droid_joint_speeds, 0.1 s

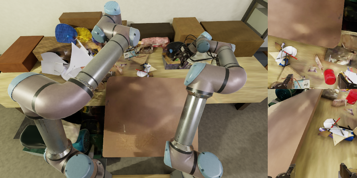R joints 69 -48 59 -88 -59 51, 762 -309 161, 0 55 -84, 97 22 14, 88. L joints 62 -73 68 -101 -81 -35, 685 135 384, 32 0 -95, -14 99 -5, 88. Camera -108 36 922, 63 1 -78, -1 -100 -2

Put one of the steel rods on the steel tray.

[0.00, 0.00, 0.00, 0.00, 0.00, 0.00, 0.00, -0.12, 0.65, -0.50, -0.04, 0.01, -0.24, 0.00]
